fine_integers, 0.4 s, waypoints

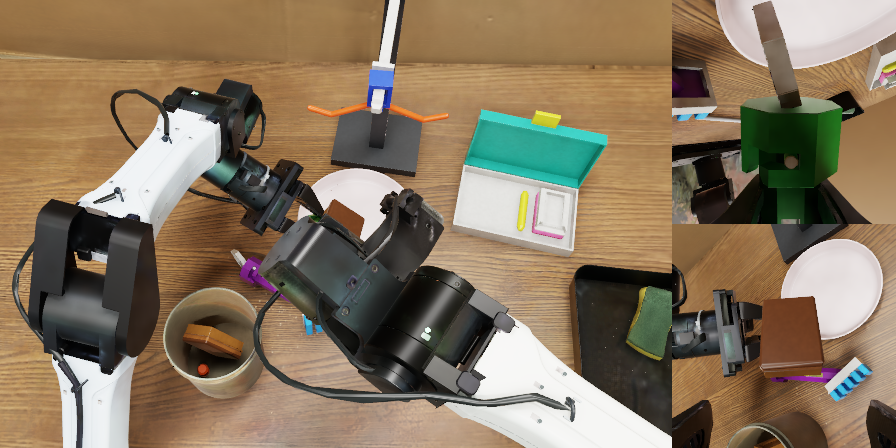R 260 -19 277, 66 11 -74, -41 -78 -48, 75. L 372 11 125, -26 -76 -60, 80 -52 31, 24. Camera -2 -2 867, 46 -1 -89, 1 -100 1
26018,-1940,27734,-25297,8208,-9110,7549,37173,1071,12501,21352,9553,-7965,2410

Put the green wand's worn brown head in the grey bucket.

28418,-1925,26534,-25586,7542,-10909,7646,38159,446,14256,20652,9448,-8202,0
